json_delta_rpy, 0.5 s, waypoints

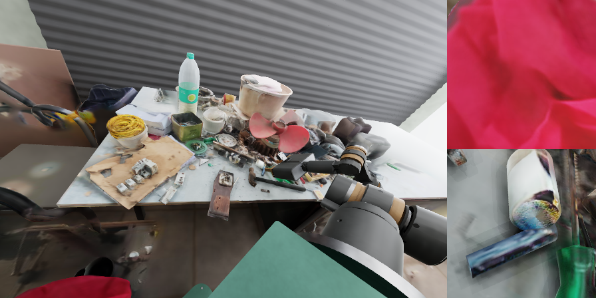R 321 -580 81, 69 -17 -70, -6 -98 18, 72. L 470 419 -344, 58 0 -81, 4 -100 3, 72. Base. Head -42 45. Camera 178 -33 511, 49 -61 -63, -65 -73 20

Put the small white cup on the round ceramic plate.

{"right": {"position": {"x": 6.9, "y": -4.6, "z": 4.1}, "rotation": {"roll": -1.5, "pitch": -1.1, "yaw": -0.7}, "grip": 0.93}, "left": {"position": {"x": 0.2, "y": -0.2, "z": 0.2}}, "base": {"forward": -0.4, "left": 0.2, "turn_left": -0.1}, "head": {"pan": 0.2, "tilt": -0.1}}
